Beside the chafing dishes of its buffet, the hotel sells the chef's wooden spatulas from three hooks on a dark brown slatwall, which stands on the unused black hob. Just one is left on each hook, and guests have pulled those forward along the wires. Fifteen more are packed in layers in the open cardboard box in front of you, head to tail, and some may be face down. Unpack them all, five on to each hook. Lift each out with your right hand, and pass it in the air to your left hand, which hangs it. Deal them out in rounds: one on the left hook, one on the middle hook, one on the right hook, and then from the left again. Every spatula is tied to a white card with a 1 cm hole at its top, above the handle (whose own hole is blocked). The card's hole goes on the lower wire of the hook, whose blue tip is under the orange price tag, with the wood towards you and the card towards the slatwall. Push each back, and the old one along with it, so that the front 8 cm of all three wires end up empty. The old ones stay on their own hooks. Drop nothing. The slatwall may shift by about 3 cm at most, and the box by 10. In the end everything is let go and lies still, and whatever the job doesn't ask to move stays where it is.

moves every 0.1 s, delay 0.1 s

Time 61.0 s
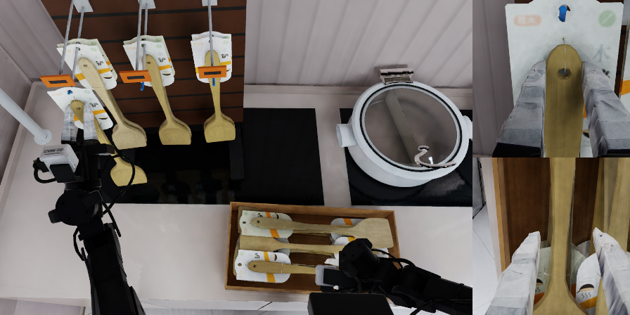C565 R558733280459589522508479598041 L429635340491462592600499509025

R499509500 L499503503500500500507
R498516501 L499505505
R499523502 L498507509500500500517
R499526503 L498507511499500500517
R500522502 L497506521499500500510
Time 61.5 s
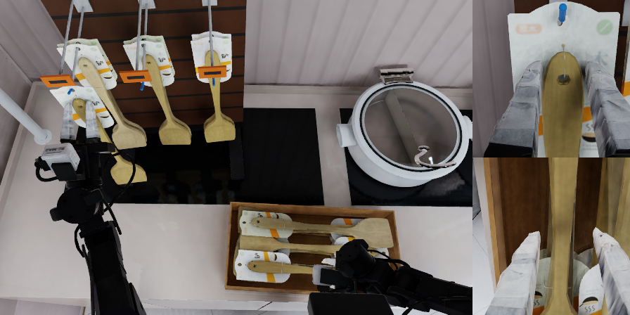C565 R556739281458588523508479597041 L429636342491460591600500510036

R501517501 L496503530501500500500
R501509501499500499490 L495504539505501500500
R500505501500500500490 L493506545507502500500
R500502500500500500464 L492510546508502500500
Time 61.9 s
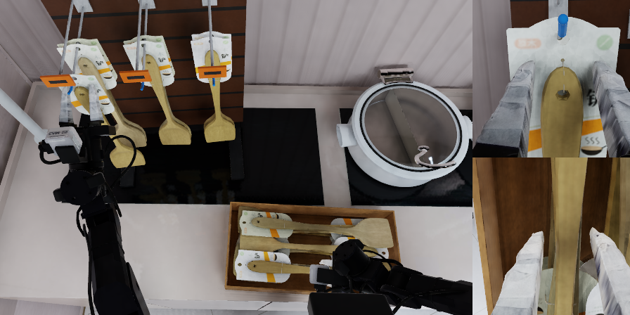C565 R556744282459588522508479597034 L428633351492453588600501510041

R500501500500500500468 L492511544509501500500
R501501500500500500484 L494513536505501500500
R500501500500500500484 L495514530501501499500
R501501500500500500485 L496510518
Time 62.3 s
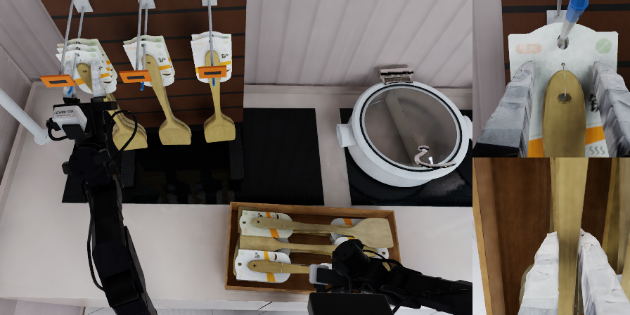C565 R556744282459588522508479597016 L427633363493442581600501509041

L498508511
R501495500 L500507495497500499500
R501490500 L501506482495500499500
R501478501 L504502457492500499508
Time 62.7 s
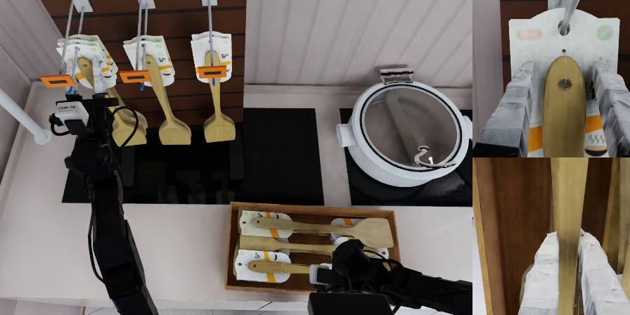C565 R557744282459589522508480598016 L426637365493445583600500509041

R498466504 L507492434491500500508
R495458508 L509483420492499500505
R496457509 L510478416493499500500
R497467508 L510480433496499501500
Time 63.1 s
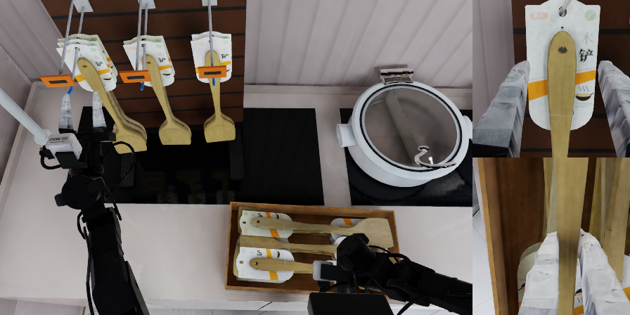C565 R557734283461590521508481598016 L428638345493458590600499508049

R497475507 L507482449498498501500
R498487504 L504491473
R498493502 L500497489
R499496501 L500501498
